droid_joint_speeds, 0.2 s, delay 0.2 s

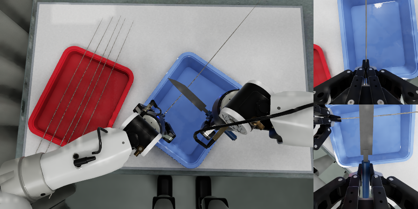R joints -79 -16 91 -99 2 35 74, 353 -20 221, 1 8 -100, 73 -68 -4, 16. L joints -49 37 -79 -108 -32 27 -63, 359 108 128, 27 -23 -93, -66 -75 -1, 4. Camera 290 113 837, 15 1 -99, 2 -100 -1

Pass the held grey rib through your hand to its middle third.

[0.18, 0.28, 0.12, -0.04, 0.10, 0.33, -0.14, 1.00, 0.21, 0.20, 0.20, -0.24, -0.15, -0.12, 0.08, 1.00]
